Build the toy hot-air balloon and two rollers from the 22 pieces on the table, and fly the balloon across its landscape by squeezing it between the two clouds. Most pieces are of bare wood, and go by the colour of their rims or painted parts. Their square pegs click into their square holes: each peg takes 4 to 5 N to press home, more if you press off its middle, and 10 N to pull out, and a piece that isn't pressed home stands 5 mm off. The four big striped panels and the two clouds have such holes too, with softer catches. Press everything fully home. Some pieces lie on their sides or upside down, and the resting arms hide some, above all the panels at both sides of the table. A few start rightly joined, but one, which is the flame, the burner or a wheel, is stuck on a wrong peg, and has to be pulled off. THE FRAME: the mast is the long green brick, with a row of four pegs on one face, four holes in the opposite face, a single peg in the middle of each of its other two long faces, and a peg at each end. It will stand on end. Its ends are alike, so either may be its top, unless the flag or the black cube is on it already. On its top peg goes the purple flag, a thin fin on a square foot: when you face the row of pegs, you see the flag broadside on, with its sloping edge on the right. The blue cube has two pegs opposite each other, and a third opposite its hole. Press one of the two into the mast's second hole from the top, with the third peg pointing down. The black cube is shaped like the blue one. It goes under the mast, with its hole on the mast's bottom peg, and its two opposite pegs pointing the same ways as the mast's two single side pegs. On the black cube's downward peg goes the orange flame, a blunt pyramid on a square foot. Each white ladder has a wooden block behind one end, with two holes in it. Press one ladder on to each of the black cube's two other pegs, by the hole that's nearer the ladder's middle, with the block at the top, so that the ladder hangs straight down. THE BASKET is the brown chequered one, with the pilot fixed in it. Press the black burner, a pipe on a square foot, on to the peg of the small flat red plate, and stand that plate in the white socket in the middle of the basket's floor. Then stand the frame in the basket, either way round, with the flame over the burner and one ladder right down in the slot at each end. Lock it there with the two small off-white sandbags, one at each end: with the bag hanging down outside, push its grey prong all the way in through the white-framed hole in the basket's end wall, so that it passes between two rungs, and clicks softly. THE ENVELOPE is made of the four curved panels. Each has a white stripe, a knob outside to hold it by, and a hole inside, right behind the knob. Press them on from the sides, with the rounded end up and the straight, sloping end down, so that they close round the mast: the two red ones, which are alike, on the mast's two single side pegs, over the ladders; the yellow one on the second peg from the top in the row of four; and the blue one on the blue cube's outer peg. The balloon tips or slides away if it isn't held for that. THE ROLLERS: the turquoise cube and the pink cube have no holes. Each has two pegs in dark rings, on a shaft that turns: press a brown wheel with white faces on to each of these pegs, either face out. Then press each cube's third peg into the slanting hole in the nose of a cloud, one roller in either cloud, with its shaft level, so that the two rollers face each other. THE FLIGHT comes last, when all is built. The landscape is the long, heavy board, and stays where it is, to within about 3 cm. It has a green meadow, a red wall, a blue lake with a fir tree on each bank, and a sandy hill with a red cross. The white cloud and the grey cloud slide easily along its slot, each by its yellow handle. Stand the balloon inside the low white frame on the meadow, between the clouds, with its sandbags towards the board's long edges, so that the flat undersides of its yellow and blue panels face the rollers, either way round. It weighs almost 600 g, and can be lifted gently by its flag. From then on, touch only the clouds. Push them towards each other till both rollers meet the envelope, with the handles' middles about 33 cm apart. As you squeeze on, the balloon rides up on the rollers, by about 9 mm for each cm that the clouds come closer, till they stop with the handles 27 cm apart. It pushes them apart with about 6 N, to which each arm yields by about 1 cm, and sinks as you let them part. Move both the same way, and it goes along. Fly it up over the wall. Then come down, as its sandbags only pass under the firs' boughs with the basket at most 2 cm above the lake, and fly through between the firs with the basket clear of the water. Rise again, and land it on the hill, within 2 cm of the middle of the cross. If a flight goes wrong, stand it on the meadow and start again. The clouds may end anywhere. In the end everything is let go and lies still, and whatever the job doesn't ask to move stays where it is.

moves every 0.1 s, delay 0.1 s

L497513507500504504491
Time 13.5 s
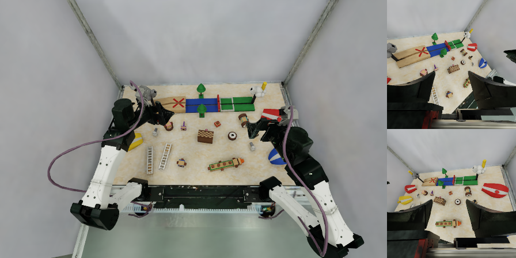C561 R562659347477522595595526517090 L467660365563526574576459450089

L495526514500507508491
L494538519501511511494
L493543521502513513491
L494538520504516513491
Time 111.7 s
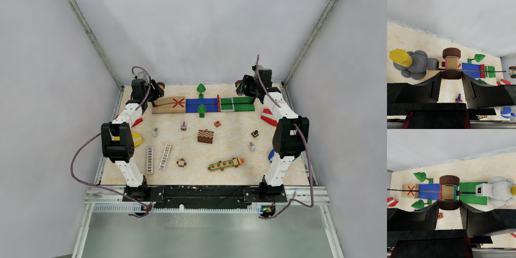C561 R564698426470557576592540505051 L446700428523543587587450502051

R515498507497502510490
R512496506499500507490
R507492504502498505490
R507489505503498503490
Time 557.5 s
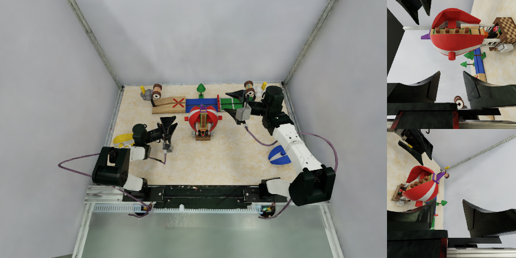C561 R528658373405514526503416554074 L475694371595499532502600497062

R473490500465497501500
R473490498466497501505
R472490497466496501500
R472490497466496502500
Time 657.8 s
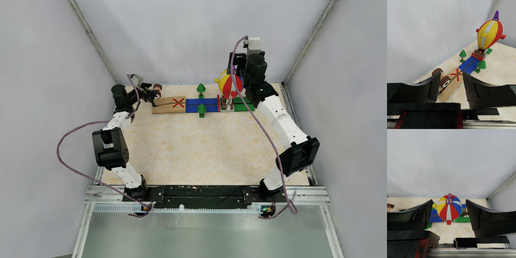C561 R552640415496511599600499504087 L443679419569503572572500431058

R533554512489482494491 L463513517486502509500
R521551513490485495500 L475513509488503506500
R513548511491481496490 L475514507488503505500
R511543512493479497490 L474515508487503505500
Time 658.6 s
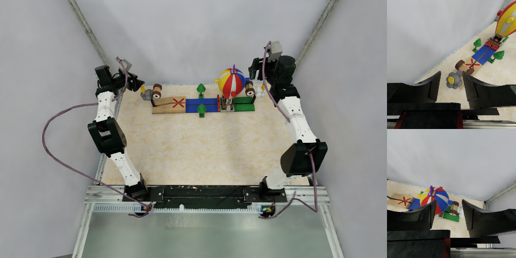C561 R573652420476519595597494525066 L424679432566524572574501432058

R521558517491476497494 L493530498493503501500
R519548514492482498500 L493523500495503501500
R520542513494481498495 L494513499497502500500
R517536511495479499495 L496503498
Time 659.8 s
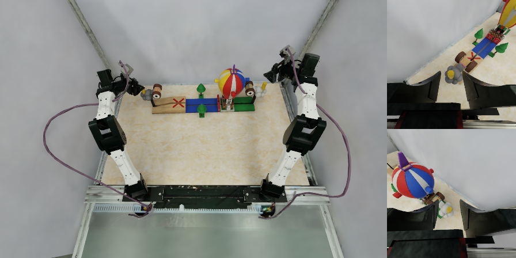C561 R596671432443529577578489562055 L423688431566530569573497431058

R499540493492489504500 L498496498
R500538495493491504500 L499497498
R502538497492492505500 L499497498
R504538498492493505500 L499497498
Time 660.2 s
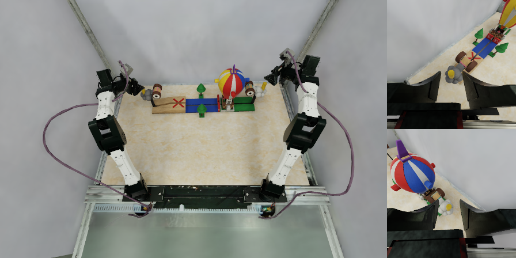C561 R596675431439531573574489567055 L422688431566530569573498431058

R505536498492494505500 L499497498
R504535497493494505500 L499497498
R503534497493494505500 L500497499
R502531497493495505500 L500497499
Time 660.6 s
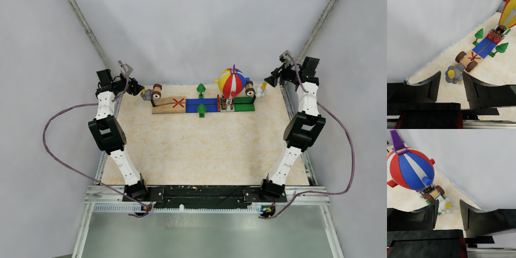C561 R597679432437532571572490569055 L422688431566530569573498431058

R502529497493495505500 L499497498
R502527496493496505500 L500497498
R501525496494496505500 L500497498
R501525496493497505500 L500497498
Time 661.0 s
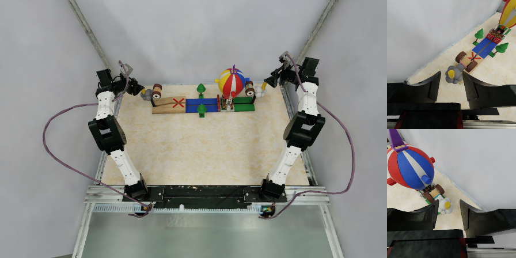C561 R597680432437532570571490569055 L422688431566530569573498431058

R501525496493497505500 L500497498
R501525496493497505500 L500497498
R501525496493497505500 L500497498
R501525496493497505500 L500498499
R501525496493497505500
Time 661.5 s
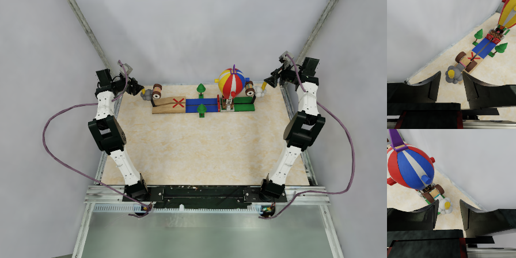C561 R597680432436532570571490570055 L422687431567530568572498431058

R501524497494497505500
R501518497495498504500
R500508498498498503500 L500502500
R498501498
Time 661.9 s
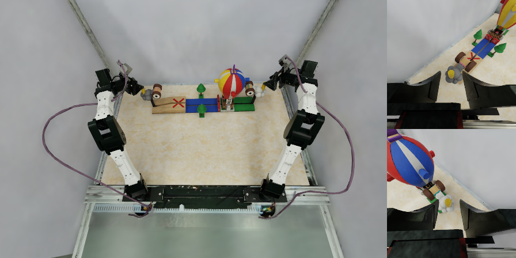C561 R598686431434534567571497571055 L422687431567529568572498430058

R498499498 L500502500
R498499499
R499500499 L500502500
L500502500
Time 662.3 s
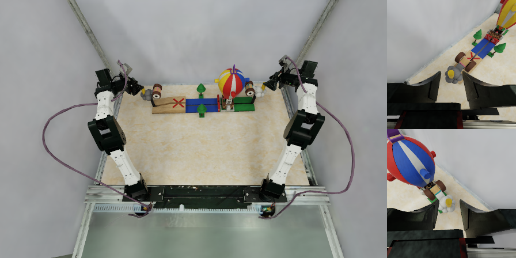C561 R597686431433533567570497571055 L422687431567529568572498430058

R495508502 L503510503
R493514504 L505516505
R491519506 L506522507
R491520504 L507523506
R491521505 L507526506
R490520505 L506524505
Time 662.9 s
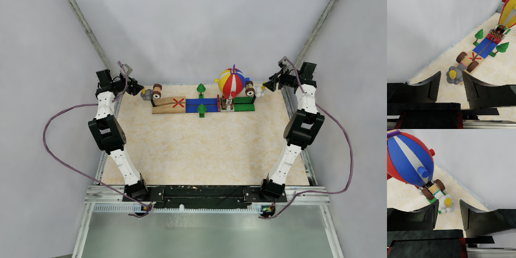C561 R597689432433532567570495571055 L422689432567528569572499430058

R490520505 L507522505
R491520505 L508522504
R492520505 L508522504
R492520505 L507523504497499499500
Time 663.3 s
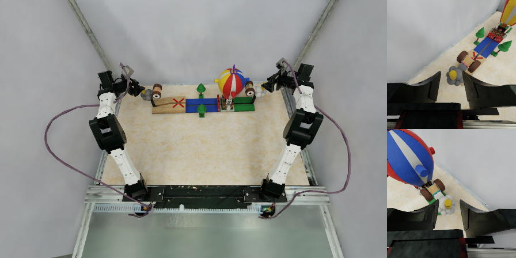C561 R596691433433532567569495572055 L423692433568528568571500430058

R492520504 L507523504497499499500
R493517503497501500500 L506520503497498499500
R494515503497501500500 L505518502496498499500
R495513502497501500500 L505515501497498499500
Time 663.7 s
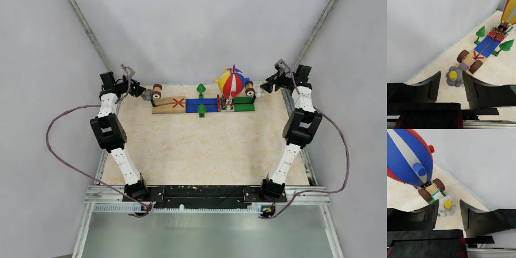C561 R595693434432531567569495572055 L423694434568528568571500429058

R496512502 L504514501497498500500
R496511502 L504514501497498500500
R496510502 L504514501496498500500
R496510501 L504514501496498500500
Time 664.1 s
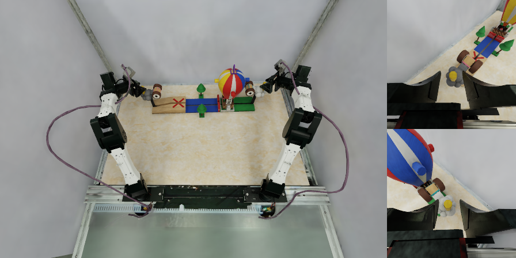C561 R595694434432532566569496572055 L423694434568527568571500429058

R495509501 L504514501496498500500
R495510501 L504514501497498500500
R495509502 L504513501497498500500
R496510502 L504513500497498500500
R496509501 L502512500497498499500
R496509501 L501512500497498499500
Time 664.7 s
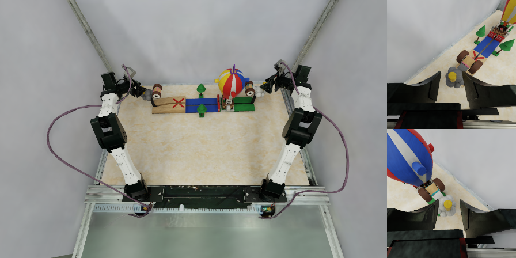C561 R595694434432532566569496572055 L424695434568528568571500429058

R496509501 L501510501497498499500
R496509501 L501510501498498500500
R495509502 L501510501
R496509501 L501510501
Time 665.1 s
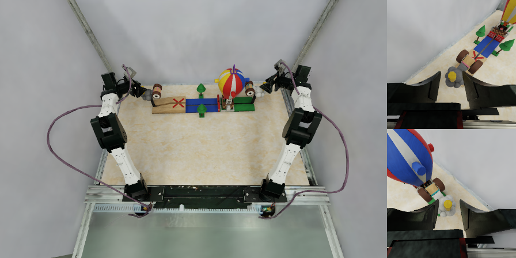C561 R595694434432532566569496572055 L424695434568528568571499429058

R497508501 L501509500
R499508500 L501509500
R500507500 L501510500
R500507500 L501509500
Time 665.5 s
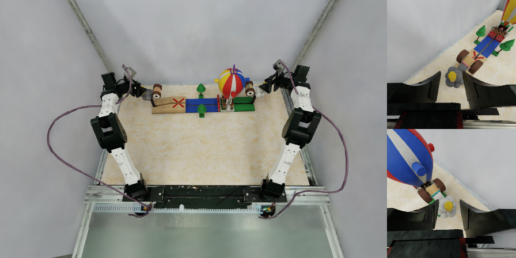C561 R594695434432532566569496572055 L424695434568528568571499430058

R500507500 L501509500
R500507500 L501509500
R500507500 L501509500
R500507500 L502509500
R500507500 L502508500
R500506500 L502504501
R500504501
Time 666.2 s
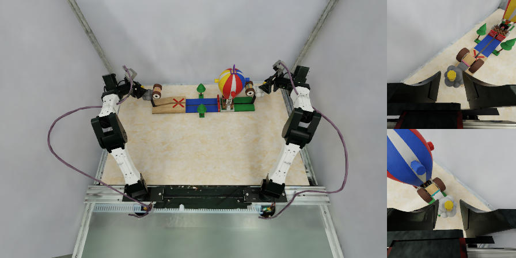C561 R594696434433533566569497572055 L424697434567529568572498430058

hold
hold
hold
hold
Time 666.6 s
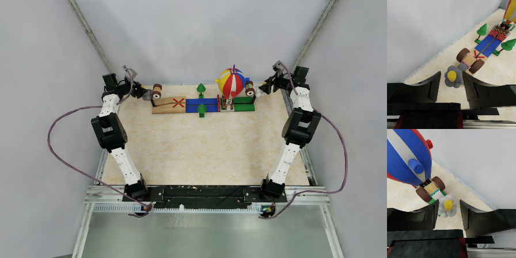C561 R594697434433533566570497572055 L424697434567529568572499431058

hold
hold
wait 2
R499499500500500500494 L500499500500500500494
R499499500500500500494 L500499500500500500494
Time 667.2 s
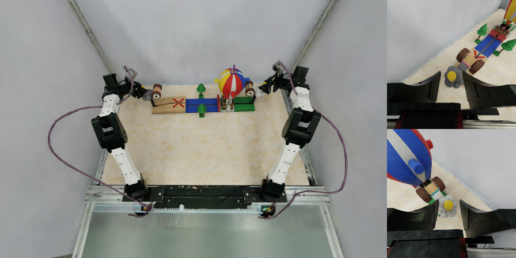C561 R594697434433533566570497572054 L424698434567529569572498431056

R500499500500500500488 L500499500500500500488
R500499500501500500488 L499499500500500500488
R500499500501500500488 L500499500500500500488
R500499500500500500488 L500499500500500500488
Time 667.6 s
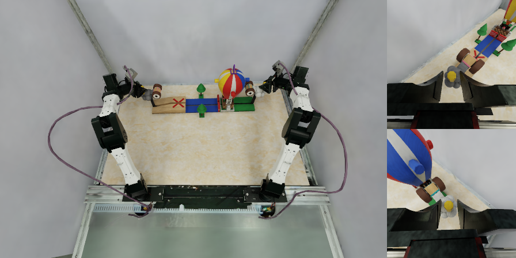C561 R594697434433533566570497572038 L424698434567529569572498431040

R500499499500500500488 L500500500500500500488
R500498499500500500488 L500499500500500500488
R500498499500500500488 L500499500500500500488
R500499499500500500488 L500499500500500500488
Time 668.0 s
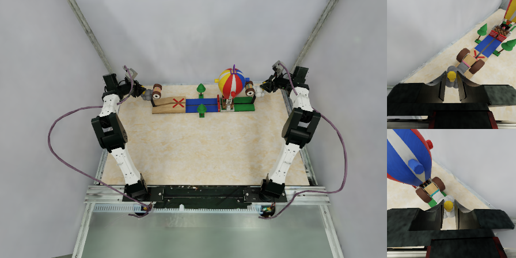C561 R594697434433533566570497572021 L424698434567529569572498431023

R500498499500500500489 L500499500500500500488
R501498500500500500489 L499499500500500500489
R501498500500500500494 L499499500500500500494
R501498500501500500494 L499499500500500500494
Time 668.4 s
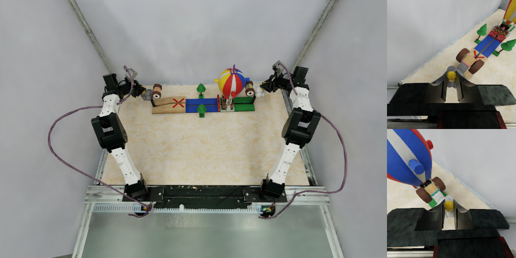C561 R594697434433533566570497572020 L425698434567529568572498431020

R501498500500500500494 L499499500500500500494
R501498500500500500504 L499499500500500500504
hold
hold
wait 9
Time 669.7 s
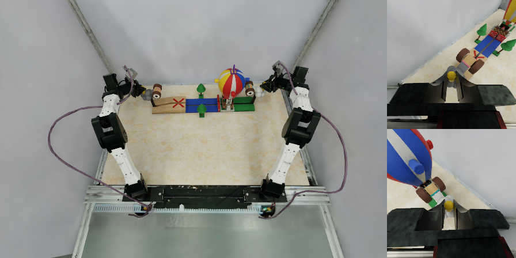C561 R594697434433533566570497572020 L425698434567529568572498431020

R500499500 L515499500
L530499500
R500499500 L533500500
L542500500
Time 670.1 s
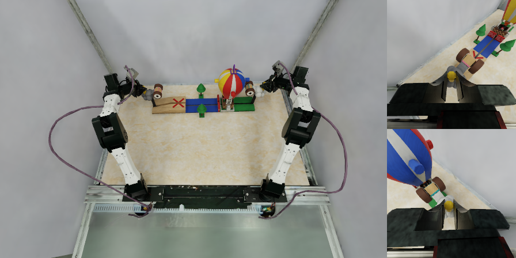C561 R594697434433533566569498572020 L429698434568529567571497430020

L545500501
L537500501
L539499501
L540499501501497500500
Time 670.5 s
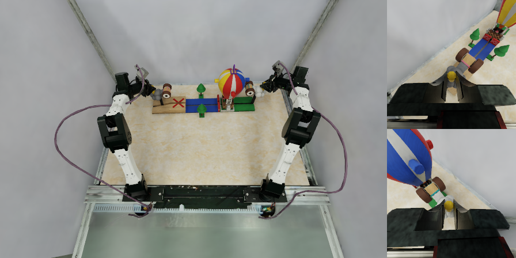C561 R594697434433533566569498572020 L442698434569530566570497428020

L533499501501496500500
L535499501501496500500
L537499501501496500500
L530499501502496500500
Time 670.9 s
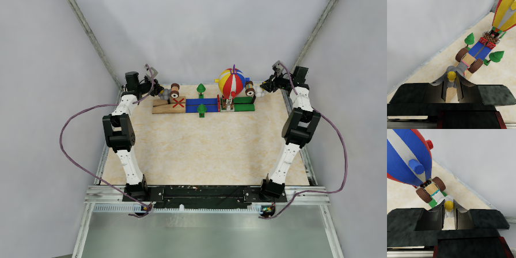C561 R594697434433533566569498572020 L454698434570530565569496428020

L534499501502496500500
L535499501502496500500
L529499501502495500500
L533499501501495500500
